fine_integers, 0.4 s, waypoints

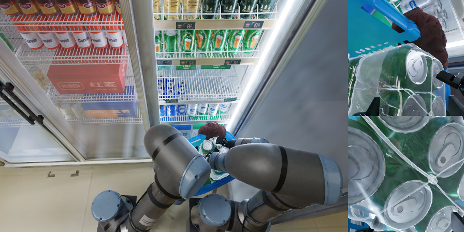R 356 -318 -75, 38 30 -87, 34 83 44, 88. L 302 -246 -62, 68 -43 -59, 34 -53 78, 88. Camera -135 -36 984, 54 0 -84, 3 -100 2
35558,-31770,-7532,6081,26969,5613,8760,30226,-24620,-6191,21454,8233,6883,8760

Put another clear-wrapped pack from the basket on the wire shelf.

35653,-31326,-6873,6028,26920,5737,8760,30253,-25000,-4879,21270,8168,6872,8702
